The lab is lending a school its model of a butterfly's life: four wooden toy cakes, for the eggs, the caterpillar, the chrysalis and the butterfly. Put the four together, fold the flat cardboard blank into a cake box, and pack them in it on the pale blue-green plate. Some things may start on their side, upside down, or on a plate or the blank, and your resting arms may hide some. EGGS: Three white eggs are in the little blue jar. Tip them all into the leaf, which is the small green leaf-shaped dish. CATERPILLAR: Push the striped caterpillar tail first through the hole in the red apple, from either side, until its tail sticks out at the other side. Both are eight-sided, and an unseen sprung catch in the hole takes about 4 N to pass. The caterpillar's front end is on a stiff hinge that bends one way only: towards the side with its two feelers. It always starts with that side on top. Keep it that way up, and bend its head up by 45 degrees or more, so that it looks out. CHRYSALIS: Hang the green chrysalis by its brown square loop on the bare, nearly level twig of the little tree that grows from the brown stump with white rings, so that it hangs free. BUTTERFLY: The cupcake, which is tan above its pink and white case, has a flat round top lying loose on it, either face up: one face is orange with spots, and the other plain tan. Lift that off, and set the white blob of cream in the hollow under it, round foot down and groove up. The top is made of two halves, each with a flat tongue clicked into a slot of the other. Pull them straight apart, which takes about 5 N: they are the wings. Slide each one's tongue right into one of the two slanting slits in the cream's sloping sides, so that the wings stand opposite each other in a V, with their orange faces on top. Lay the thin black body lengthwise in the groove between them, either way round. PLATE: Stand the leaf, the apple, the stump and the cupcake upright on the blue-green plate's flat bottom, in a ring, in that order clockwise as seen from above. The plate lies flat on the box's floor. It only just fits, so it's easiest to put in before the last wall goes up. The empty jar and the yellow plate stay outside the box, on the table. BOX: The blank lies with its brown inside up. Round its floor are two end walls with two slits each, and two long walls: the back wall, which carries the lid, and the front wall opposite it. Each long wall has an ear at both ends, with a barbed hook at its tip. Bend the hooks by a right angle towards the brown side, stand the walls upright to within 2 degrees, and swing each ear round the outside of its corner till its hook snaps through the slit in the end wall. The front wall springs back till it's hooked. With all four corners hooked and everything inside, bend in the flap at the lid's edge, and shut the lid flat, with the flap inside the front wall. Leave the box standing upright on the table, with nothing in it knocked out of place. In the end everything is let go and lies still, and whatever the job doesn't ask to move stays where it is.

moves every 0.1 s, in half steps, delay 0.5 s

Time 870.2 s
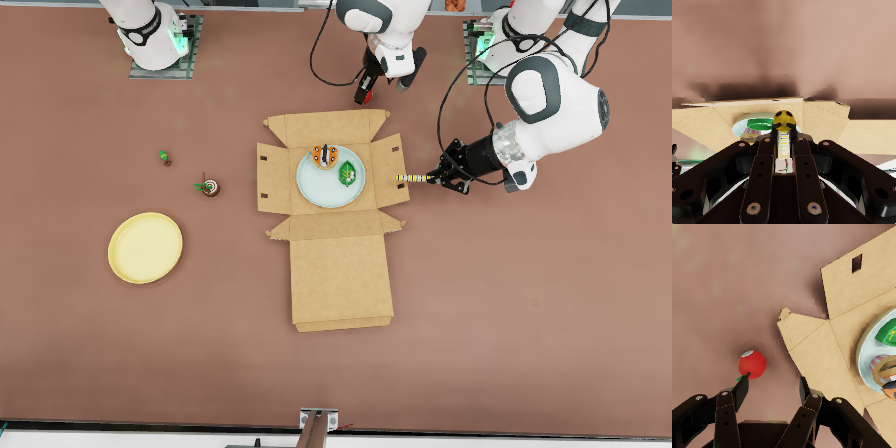C571 R518714421478597505461496408068e423599433 L554704351440580502497500400013e617569431

R513502527505486504500
R513502527505486504500
R513502527505486504500
R511500521505490504500
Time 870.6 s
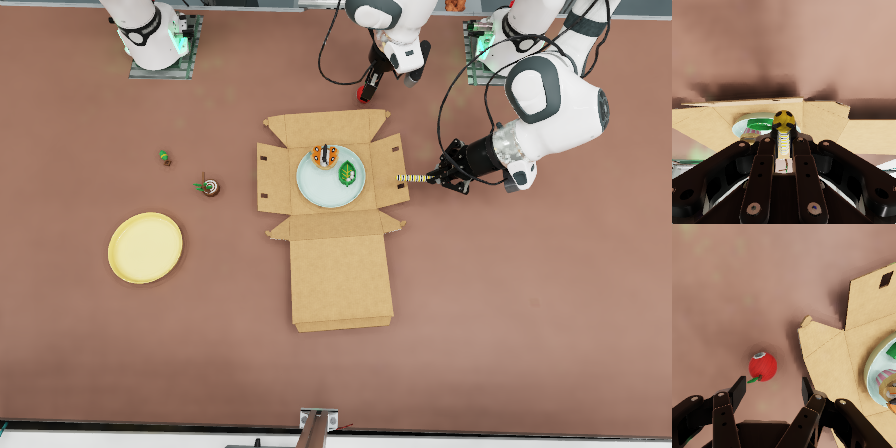C571 R520715424477597505470498405073e426602434 L554704351440580502497500400013e617569431

R508500516504494502500
R505500511
R503498508
R501498509
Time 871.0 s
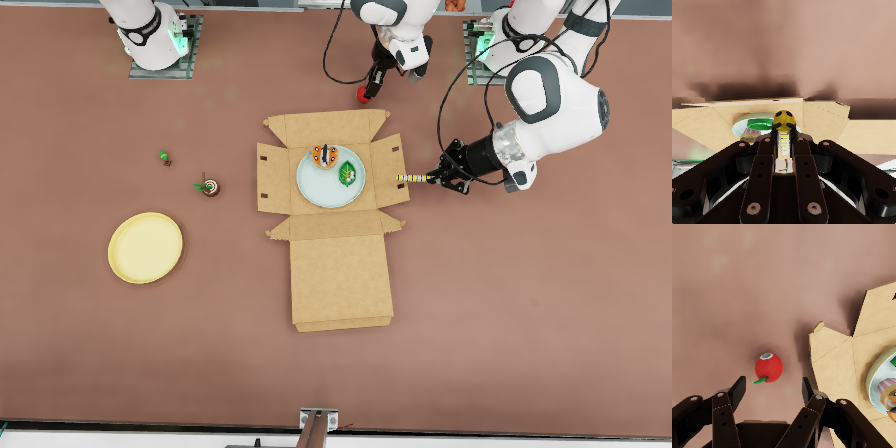C571 R522715426476597504476498403073e427603434 L554704351440580502497500400013e617569431

R501498509
R501498509
R502500506
hold
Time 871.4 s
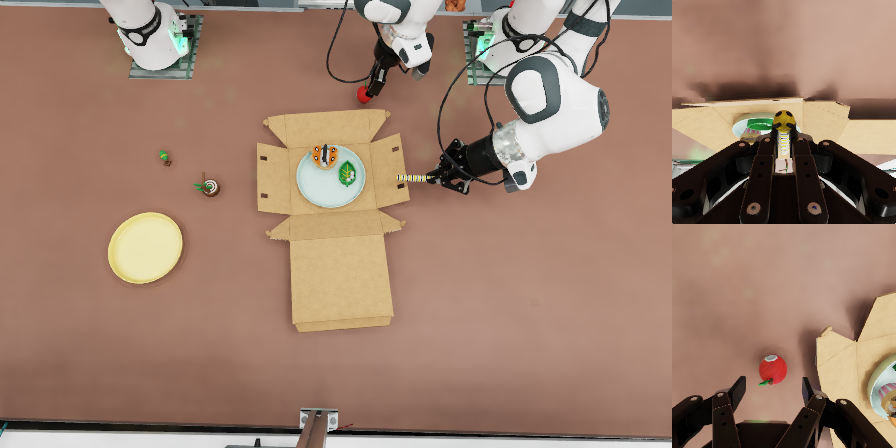C571 R523715427475597504478498403073e429605435 L554704351440580502497500400013e617569431

hold
hold
hold
hold
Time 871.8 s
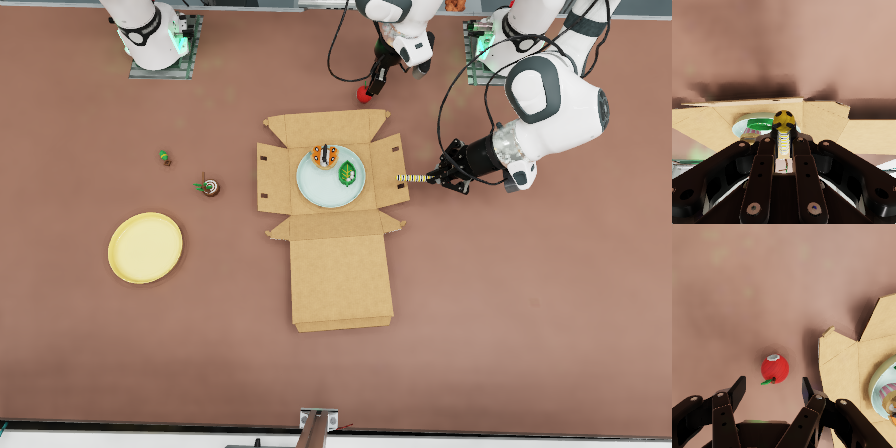C571 R523715428474597505479499402073e429605435 L554704351440580502497500400013e617569431

hold
hold
hold
hold
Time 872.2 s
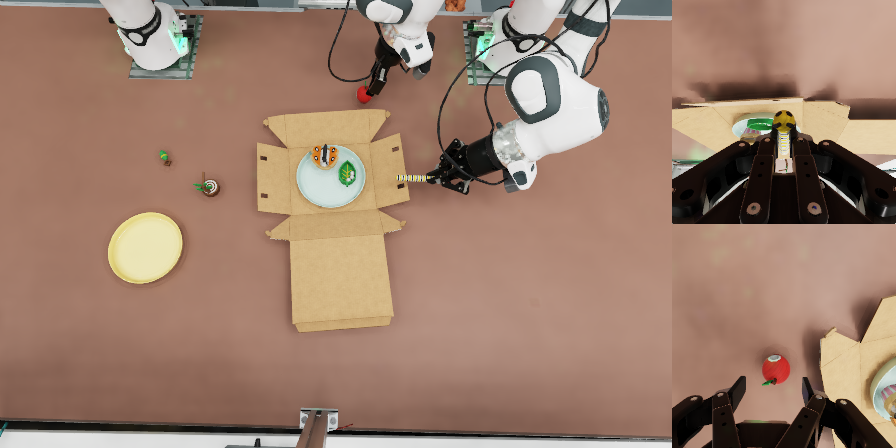C571 R523715428475597505478500402073e429606435 L554704351440580502497500400013e617569431

hold
R491506501499496487500
R487510501496492472500
R477514505495488458500
R457510504491486453500
R443508503489486453500
R437508505489486453500
R444524505491490463500
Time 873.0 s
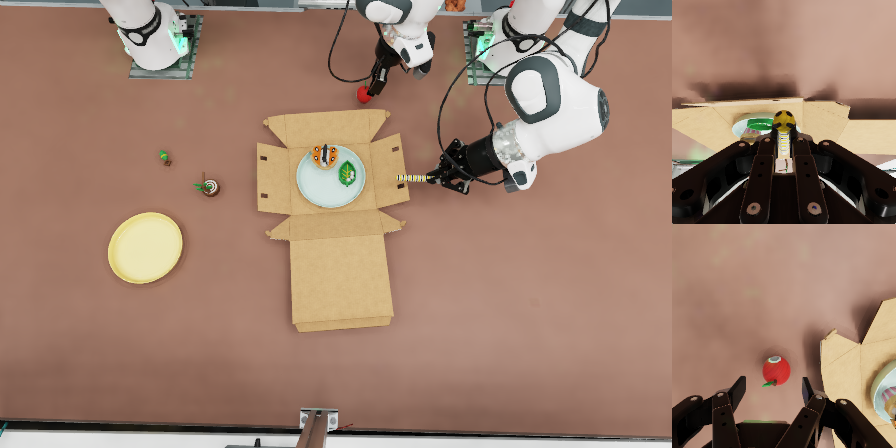C571 R526717428483598505480501402073e426602433 L554704351440580502497500400013e617569431

R453542504493494474500
R467548497495500484500
R485548491496504491500
R494530490497506495500
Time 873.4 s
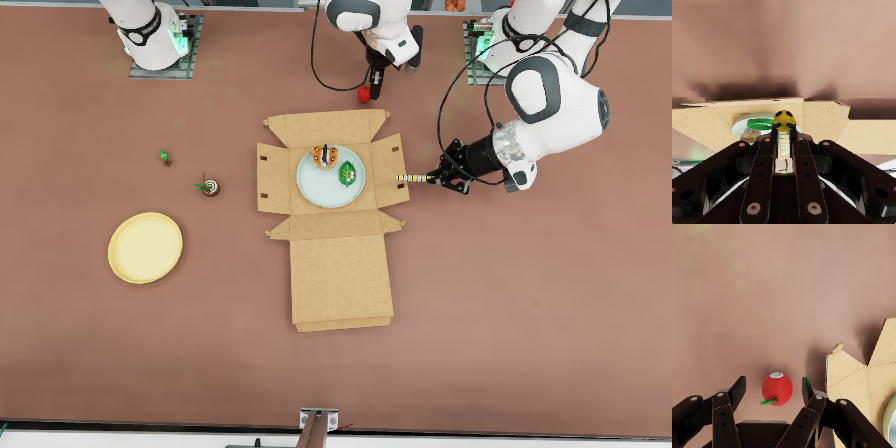C571 R525721429505600501488502401073e420596431 L554704351440580502497500400013e617569431

R501516490498508497500
R502506492498508497500
R503500491498508497500
R504500488498508497500
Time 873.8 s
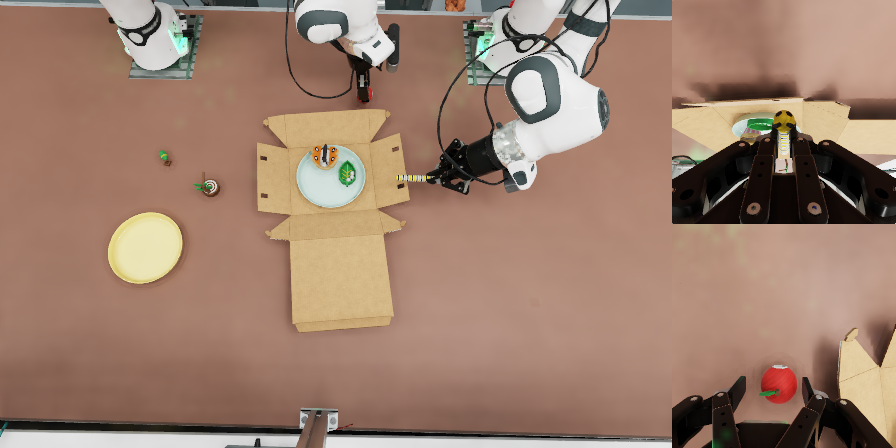C571 R519727430515599500494501400073e416592430 L554704351440580502497500400013e617569431

R504500488498508497500
R502500489498508497461
R500498493497504499461
R498496497497502499461
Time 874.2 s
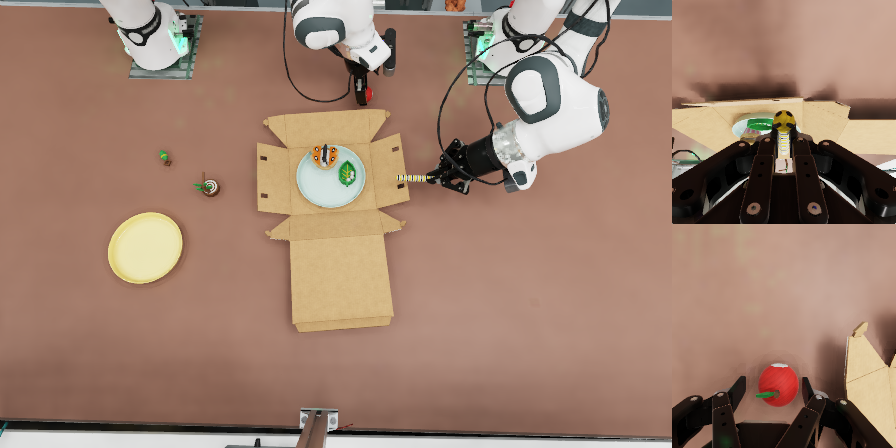C571 R519729431515599500494501400073e417593430 L554704351440580502497500400013e617569431

R499496498497500499476
R497494499500500500486
R496494498500500500486
R496494498500500500486
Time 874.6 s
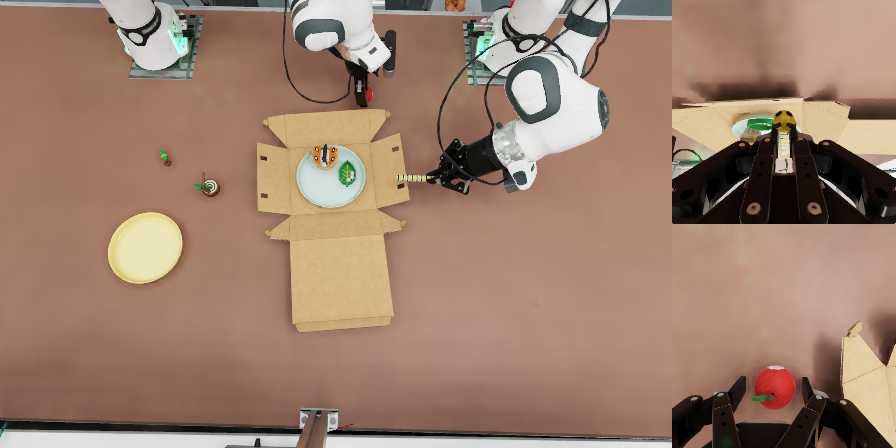C571 R520730429517599499491501400053e417593431 L554704351440580502497500400013e617569431

R496496498
R494498499
R494500502
R494500502
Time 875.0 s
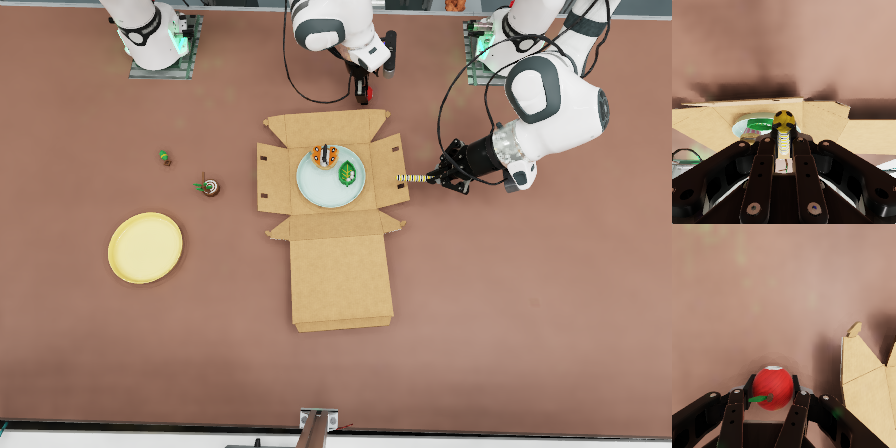C571 R520730429517598499491500400048e417593431 L554704351440580502497500400013e617569431

R494500502
R494500502
R496500500
hold
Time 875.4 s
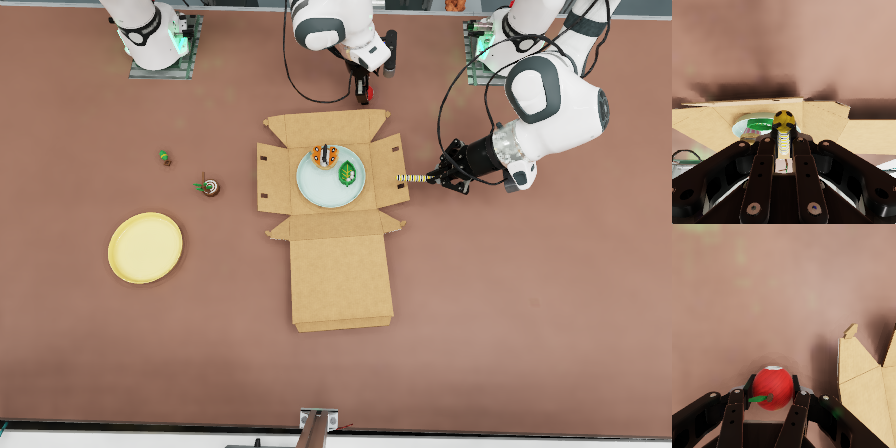C571 R520729429517598498491500400048e417592431 L554704351440580502497500400013e617569431

R498470501
R498440501
R499440503
R490426492
R485422481
R482424476
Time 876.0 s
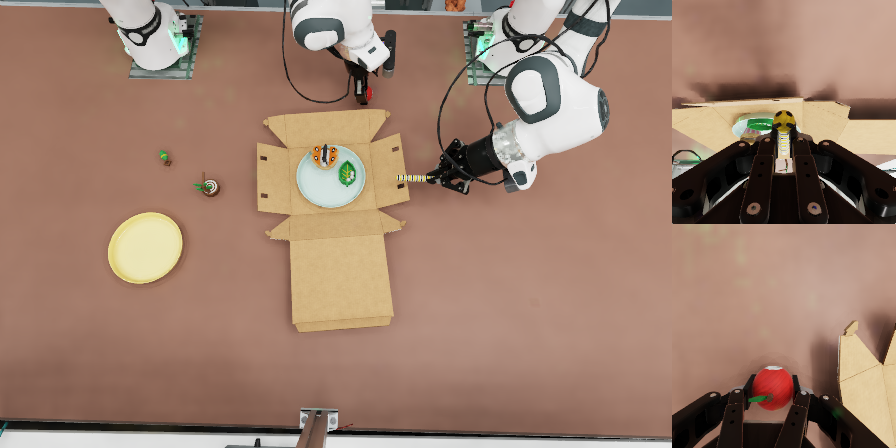C571 R520728429518598498491500400048e416591432 L554704351440580502497500400013e617569431

R477442453
R473462439504496502490
R469478430504494502490
R470490424506494501490
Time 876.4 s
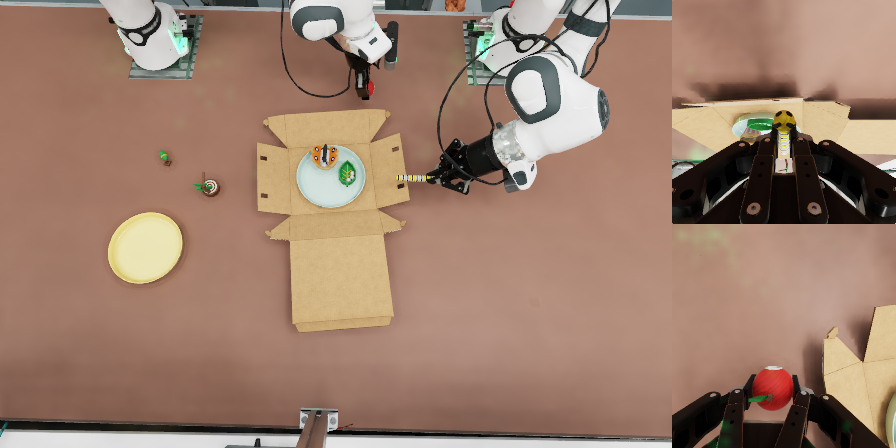C571 R520719427518598497490499401048e412587432 L554704351440580502497500400013e617569431

R473492425506494501490
R477492427506496501490
R480490428506496501490
R481488426507496500490
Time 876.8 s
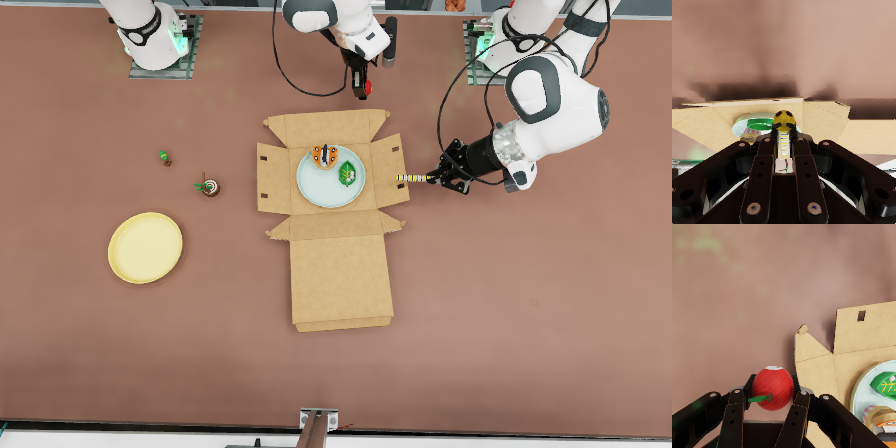C571 R516711417517598496490498401048e406583432 L554704351440580502497500400013e617569431

R485486424506494498490
R487486420506494498490
R489488419506494498490
R491488423507496500490
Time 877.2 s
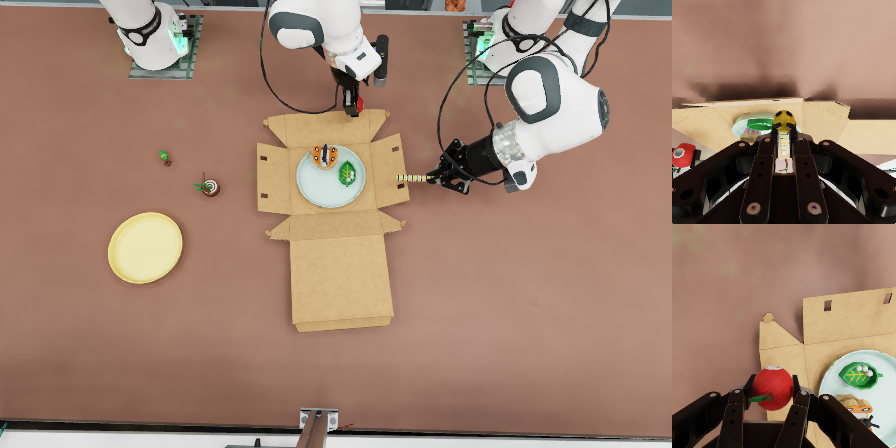C571 R509711401517599496491497400048e402583428 L554704351440580502497500400013e617569431

R494490421507496500490 L481500500
R496492419508496497490 L462500500
R500496419508494497490 L446502501
R499502417509494496490 L429502500
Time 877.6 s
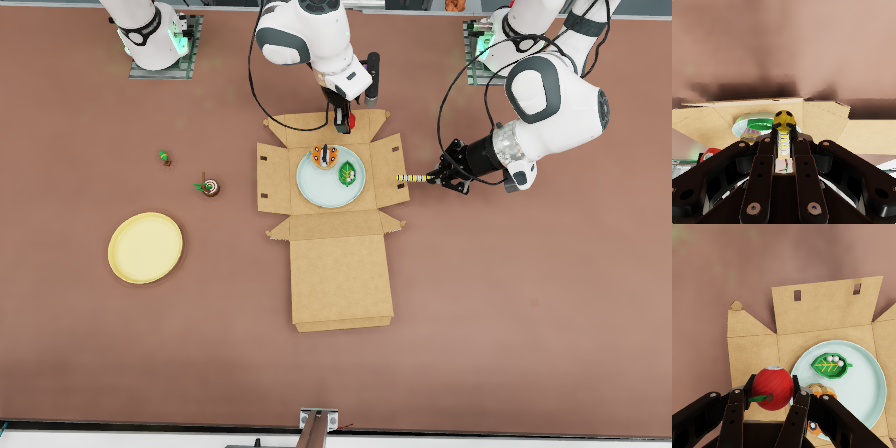C571 R504710389517599496492497400048e399583425 L554704351440580502497500400013e617569431

R500506415509494496490 L417502501
R501506413509496496490 L412502500
R503506415509496496490 L411502498504494502490
R505506423509496496490 L417502496502494503490
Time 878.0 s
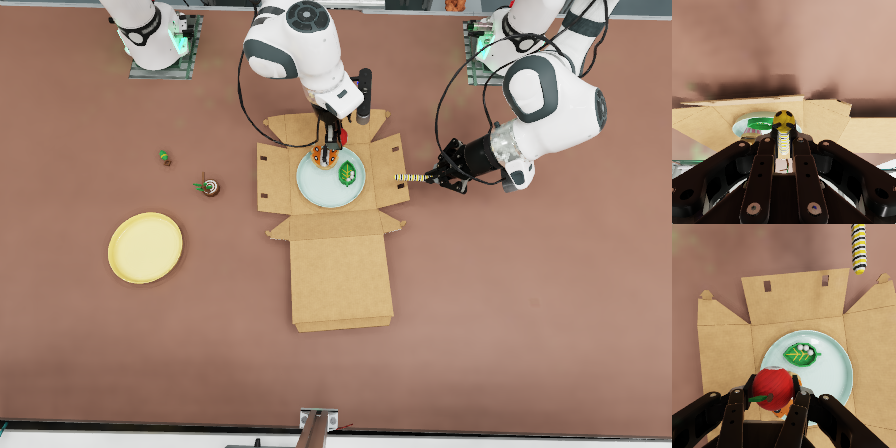C571 R499707376516599495493496400048e396583422 L551704351440580502495499400013e616569430

R509508432509496496490 L426502495502494503490
R512508445509496496490 L437502495504492502490
R517510463508496495490 L456500495504492502490
R520512480508496495490 L462500496504492502490
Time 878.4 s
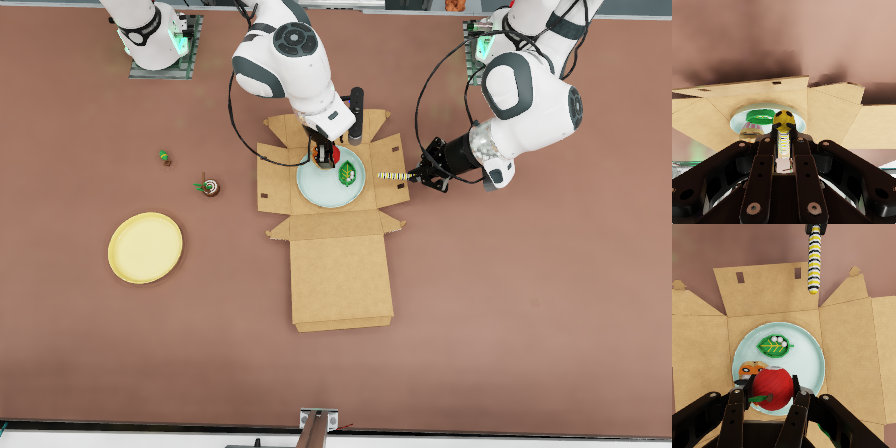C571 R494706362515599495494496400048e393585418 L539704353441581503493499400013e613571428

R522512493507496496490 L466498496504494502490
R522512498508496497490 L467498497504494502490
R522510498508496497490 L466498498504494502490
R522510498508498497490 L467500497503494501490
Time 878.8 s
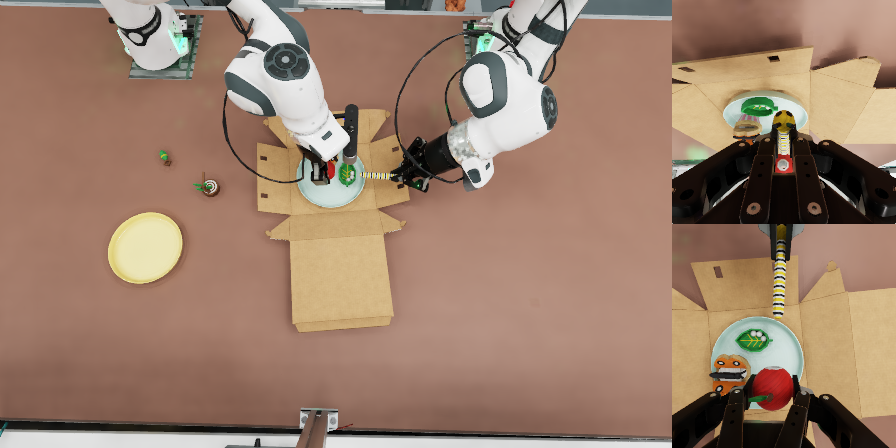C571 R492705354515599496495497400048e392587415 L531704353441581503493499400013e610572427

R522508498507498496490 L468500499503494501490
R519508500 L468500499503494501490
R513504501 L475500497503494501490
R506500501 L482500497503494501490
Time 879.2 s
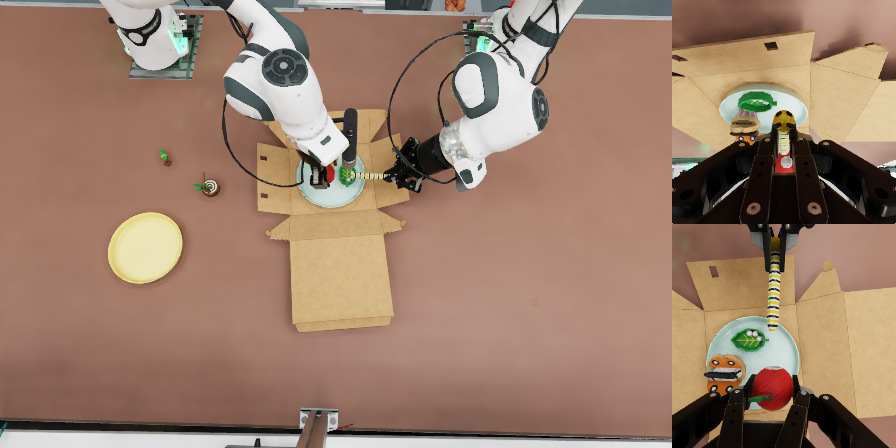C571 R492706353516599497495498400048e392589413 L527704352440580503493499400013e609573426

R501496502 L486500497503494501490
R498494501 L490500499504494502490
R497496502 L490500499504494502490
R495496503 L490500499504494502490
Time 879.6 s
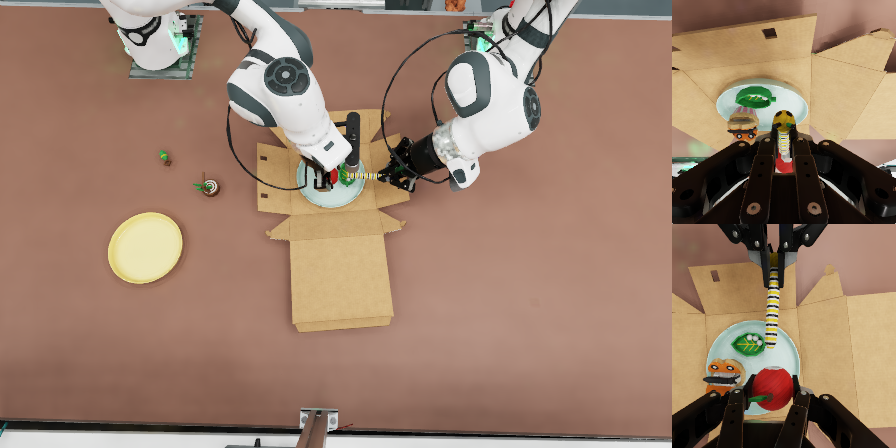C571 R495707353517598499496500400048e393591412 L524704352440580503494499400013e608573425

R494498502 L490498499503494501490
R494498502 L492498498
R494498502 L494500499
R494498502
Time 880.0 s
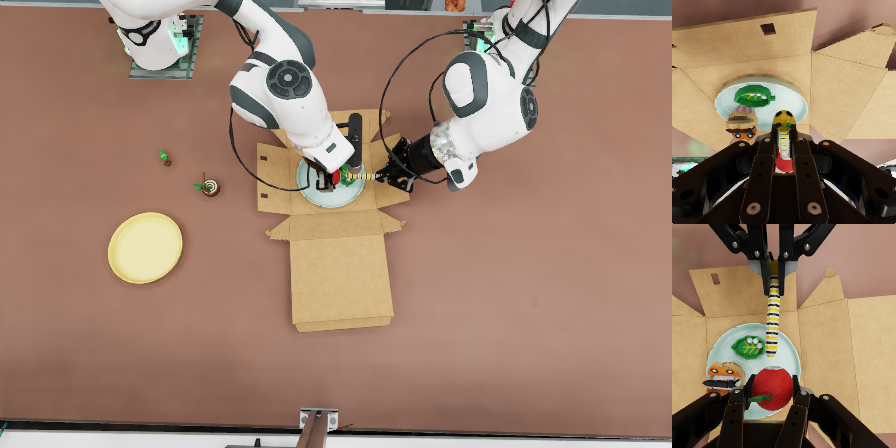C571 R496707353518598500496501400048e394591412 L524704352440580503494499400013e608574425

R494498502
R494498502
R494498502
R494498502
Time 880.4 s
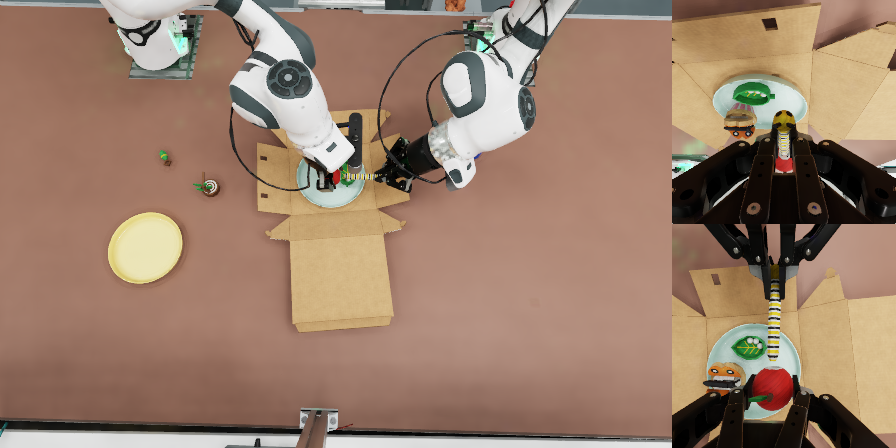C571 R496707353518598500496501400048e394591412 L522704352440580502496500400013e607574424

R494498502
R494498502
R496500500
hold
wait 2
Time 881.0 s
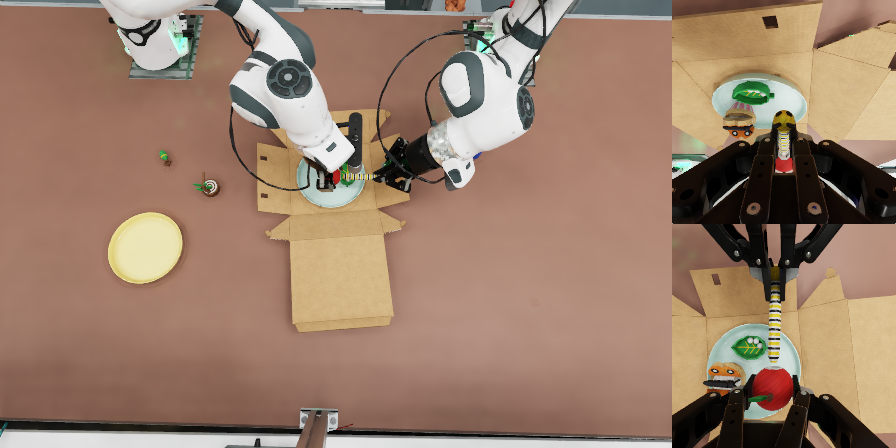C571 R496707353518598500496500400048e393591412 L523704352440580502497500400013e607574424

hold
hold
R502502499499498498490 L497502502
R501506497499496498490 L492504503
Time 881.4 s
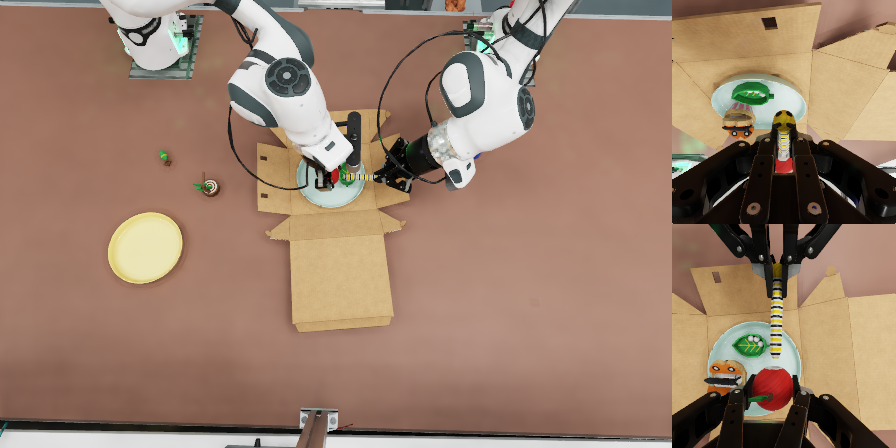C571 R495707353517599500496500400048e393591412 L523704352440580502497500400013e607574424

R501506497 L492504503
R501504497 L493504500
R503504498 L494504499
R503502498 L496504498
R506502498
R506502498
R503502498
hold
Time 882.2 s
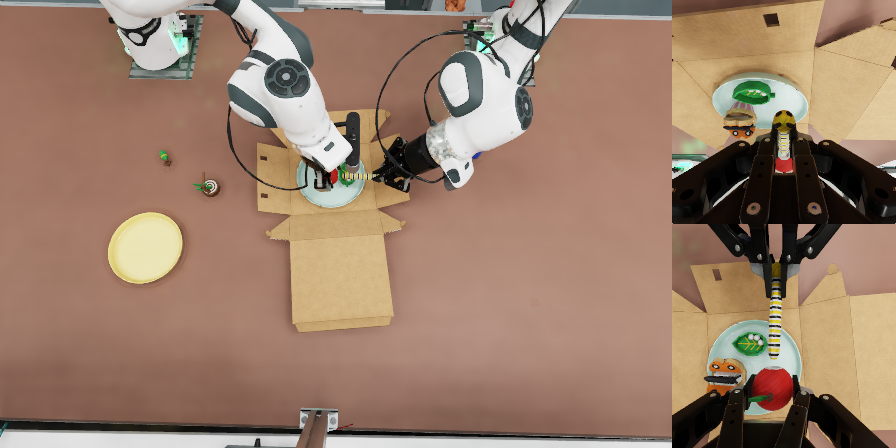C571 R494707353517599500497500400048e393591412 L522704353440580502496500400013e607574424

hold
hold
hold
hold
L497498502
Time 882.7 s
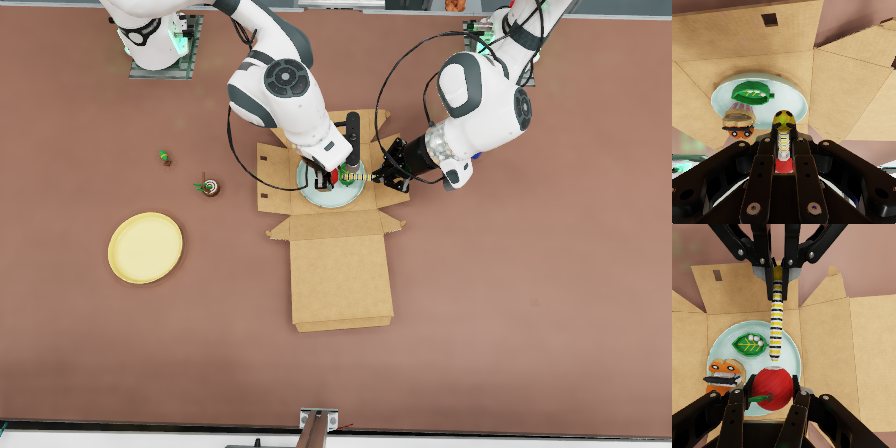C571 R494707353518598500498500400048e393591412 L522705352440580502497500400013e606574424

L494498502
L494498502
L494498502
L496500500
L494500502
L493500500
L493500500
L491500501
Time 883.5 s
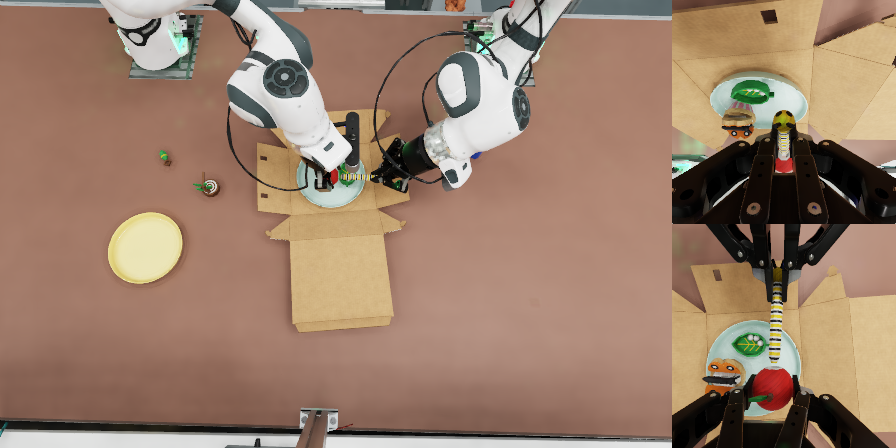C571 R494707353518598500498500400048e393591412 L521705352440580502496500400013e606574424

L491500501
L489500502
L489500502
L487500501
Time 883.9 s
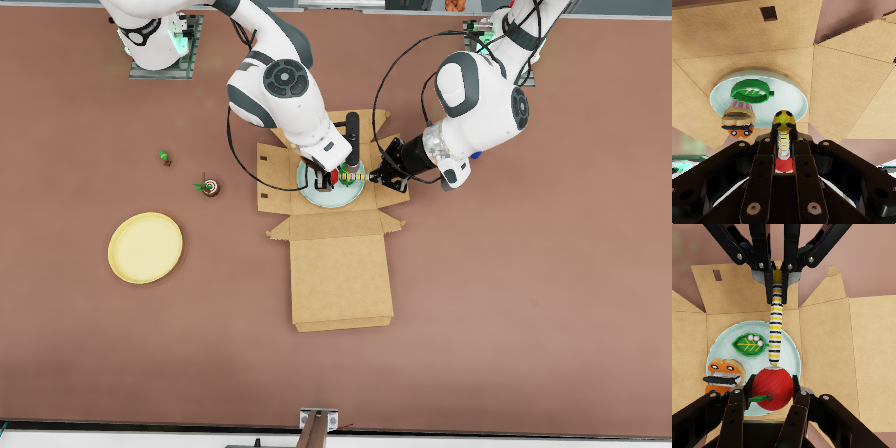C571 R494707353518598500498500400048e393591412 L520705352440580502496500400013e606574424

L487500501
L488500500
L493500500
hold
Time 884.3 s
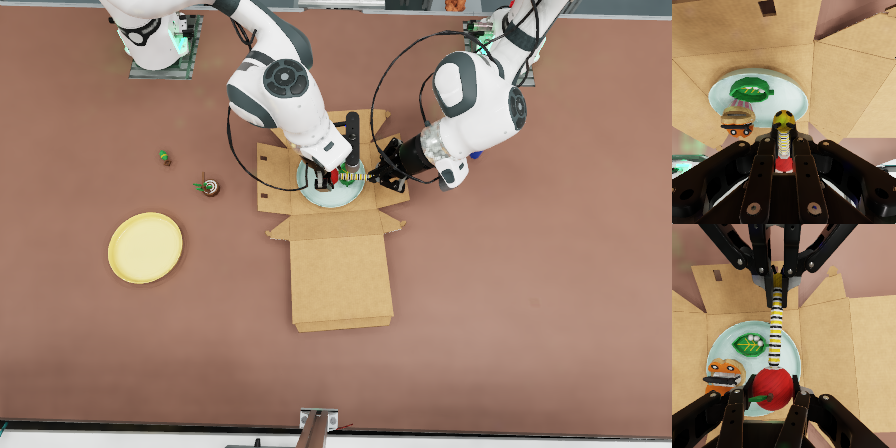C571 R494707353518598500498500400048e393591412 L519705352440580502496499400013e606575424

hold
hold
hold
hold
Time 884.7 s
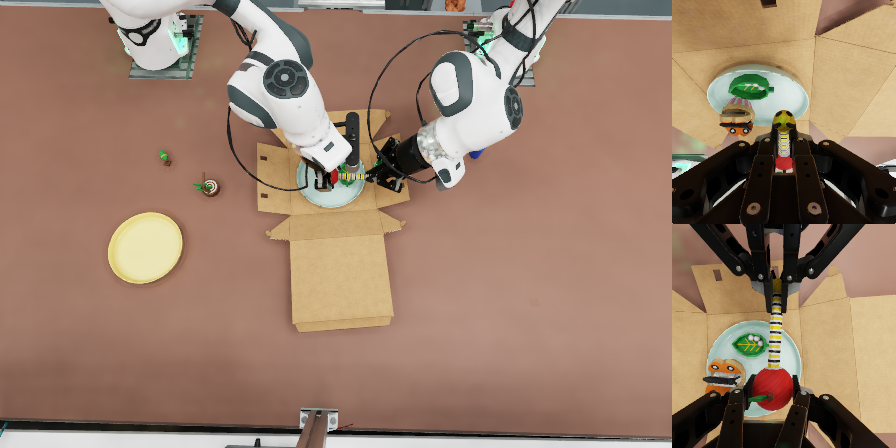C571 R495708353518598500498500400048e393591412 L517705352440580502496499400013e605575423

hold
hold
hold
L497500499
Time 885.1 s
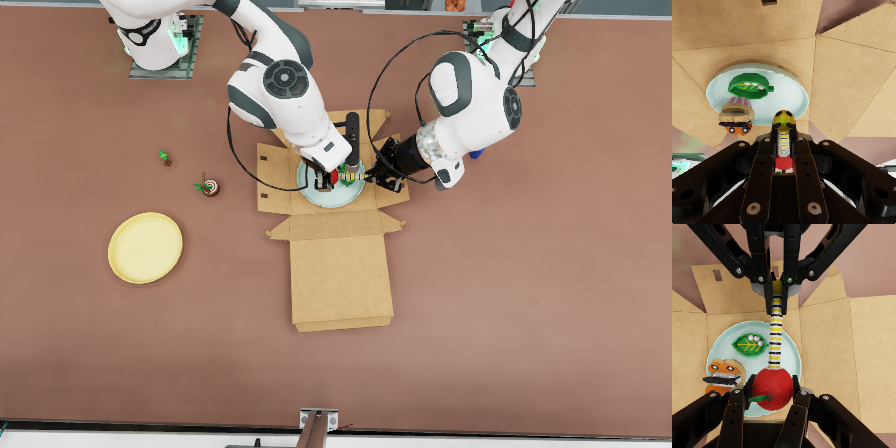C571 R495708353518598500498500400048e393591412 L517705352440580502497500400013e605575423

L493500500
L488502500
L486502500
L486502500
L486502500
L486502500
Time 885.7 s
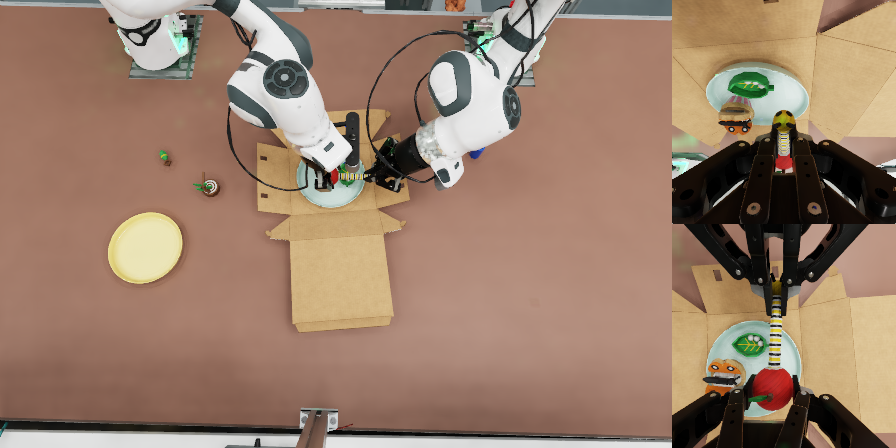C571 R495708353518598500498500400048e393591412 L517704353440580502497500400013e605575423

L484502501
L484502501
L484502501
L481500503
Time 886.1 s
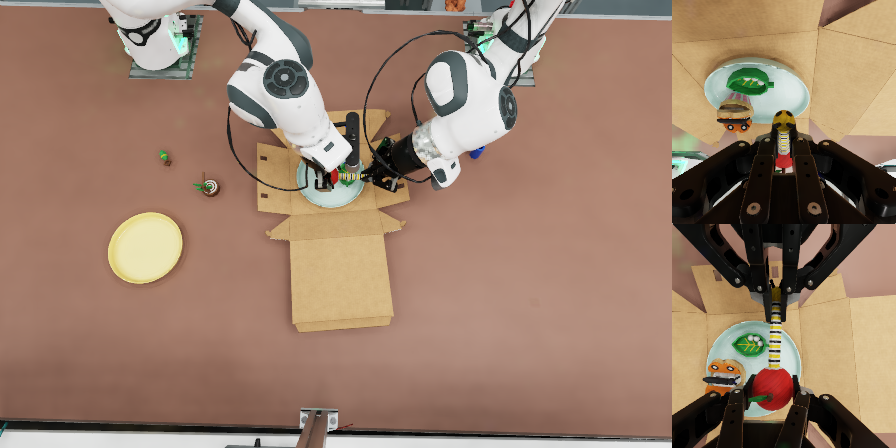C571 R495708353518598500498500400048e393591412 L514704353439580502497500400013e604576422

R504498502 L478500502
R504498502 L476500503
R504498502 L476500503
L476500503
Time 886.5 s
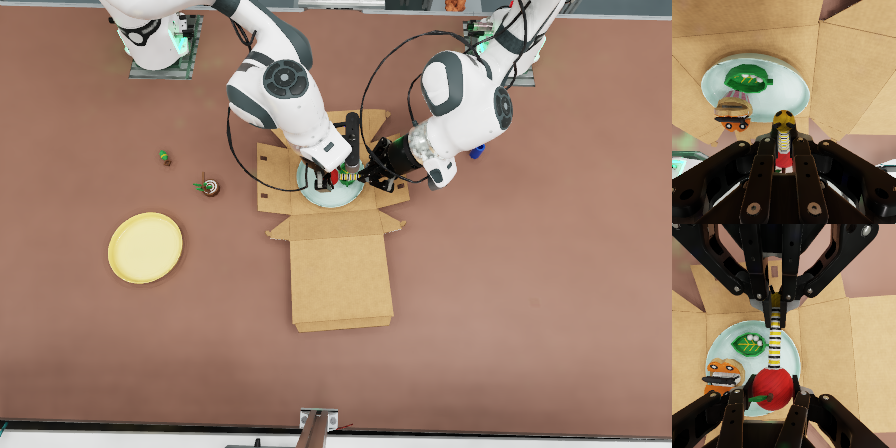C571 R494708353518598499498500400048e393591412 L513705352440580502498500400013e603576422

L476500503
L478500502
L478502502
L477502501
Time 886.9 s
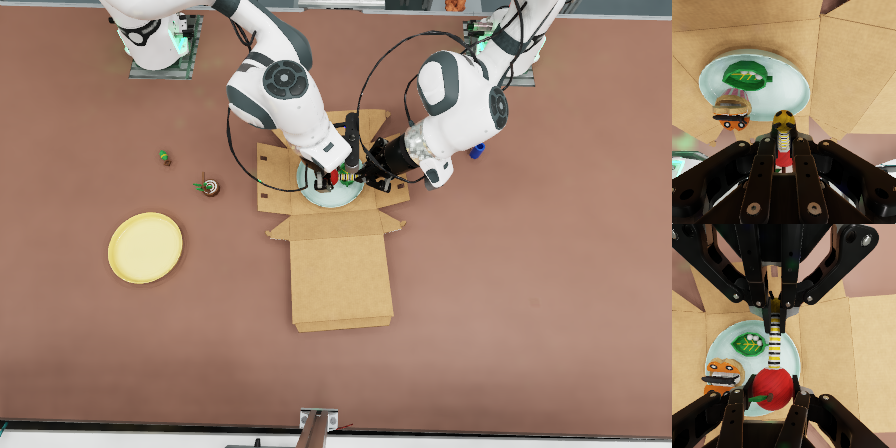C571 R494708353518598500498500400048e393591412 L510705353440580502498500400013e603577422

L475502502
L478500502
L479500501
L485500503
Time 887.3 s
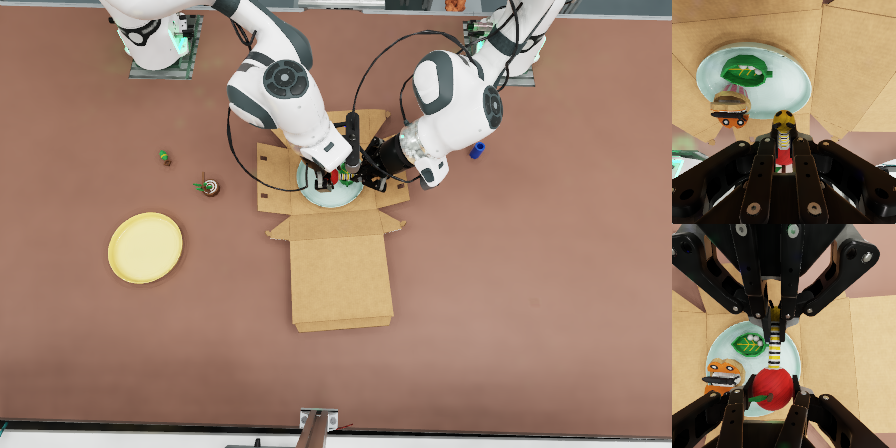C571 R494708353518598500498500400048e393591412 L508705353440580502498500400013e602577421

L487500501
L489500502
L489502502
L489502502
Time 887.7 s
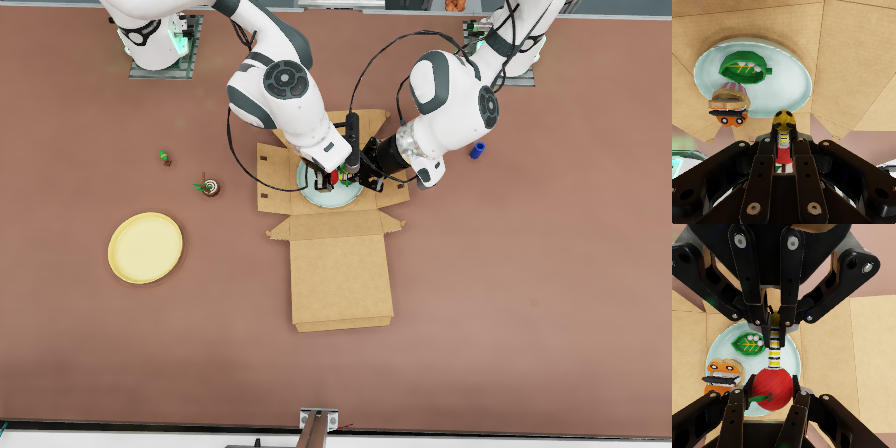C571 R494708353518598500498500400048e393591412 L507705353440580502498500400013e601578421

L492502503
L497502502
hold
hold
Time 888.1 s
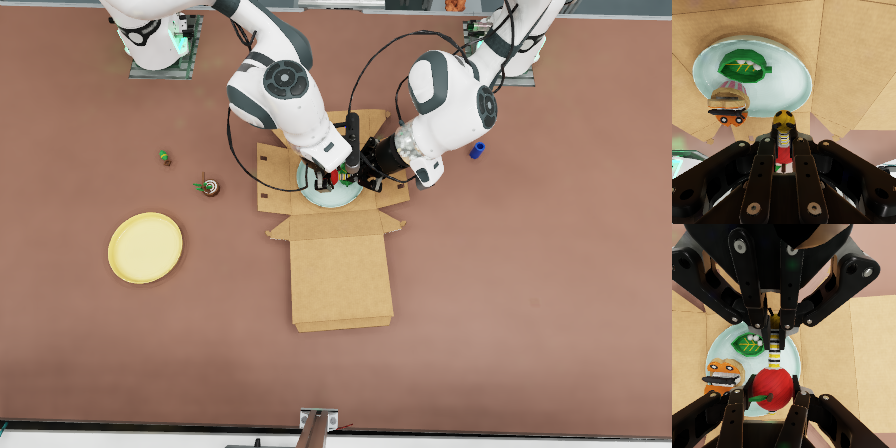C571 R494708353518598500498500400048e393591412 L506705353440580502497500400013e601578421

R502498499500500500519
R502498499500500500519
R502498499500500500519
R500502500500500500511
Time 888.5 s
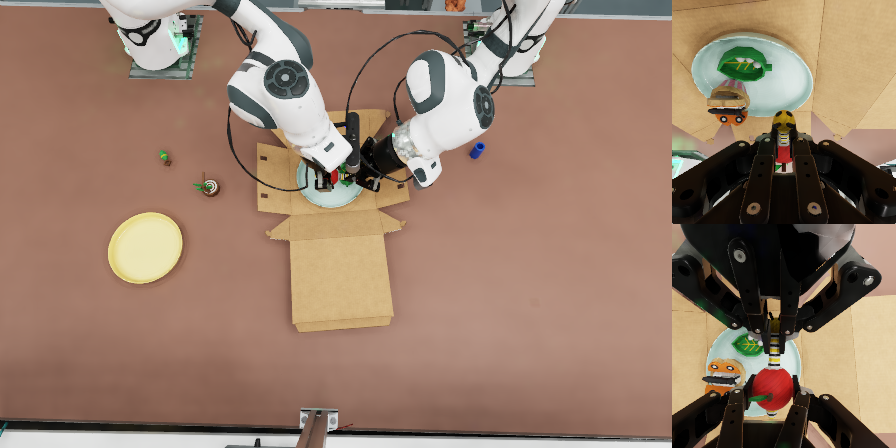C571 R494708353518598500498500400048e393591412 L506705353440580502497500400013e601578421

R491508501 L509500496
R486510500 L513498494
R484510498 L513496494
R486508500 L508494497
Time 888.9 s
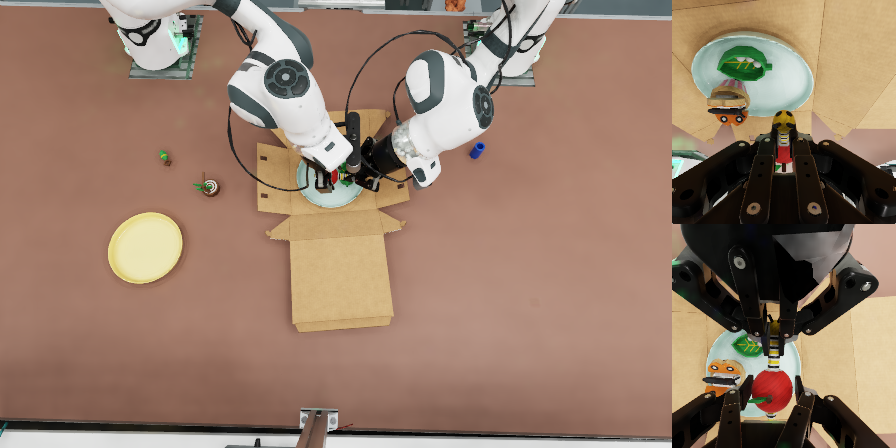C571 R496706353518598499499499400067e393591412 L504705354440580503496500400013e600579420

R488506500 L506494501
R491502501 L504494502
R495500503 L504494502
R496498505 L504494502
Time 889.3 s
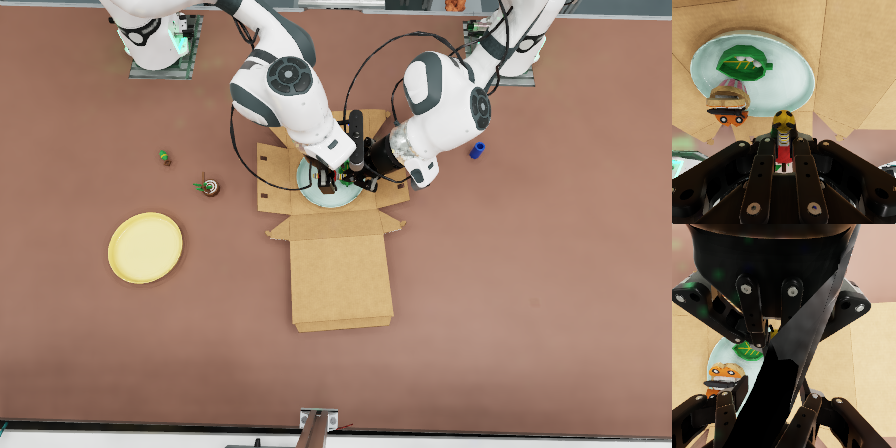C571 R496707353518598499499499400067e393591412 L505706353440580502497500400013e600579420

R498498504 L502494503
R498496504 L502494503
R498496501 L503494505
R482470502 L502496506
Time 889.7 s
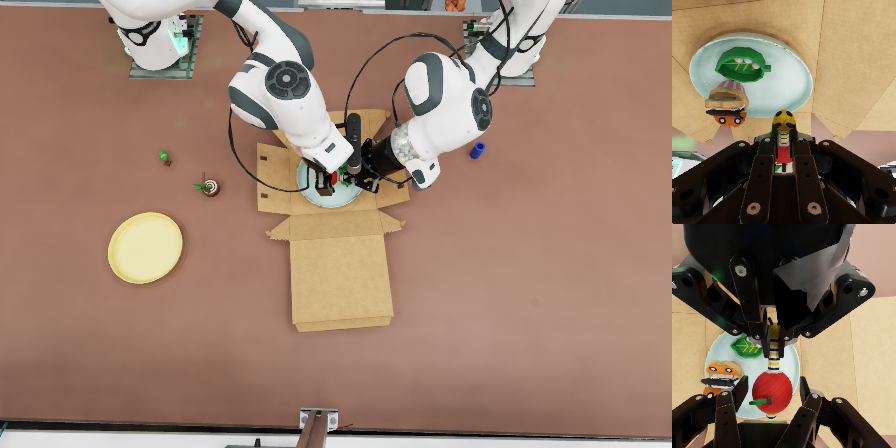C571 R495708353518598500498500400067e393591412 L505706352440580502497500400013e600579420

R466446503 L502498506
R441434505500510500500 L503500508
R421430510502518503500 L504502507
R422444515502518503500 L504502507
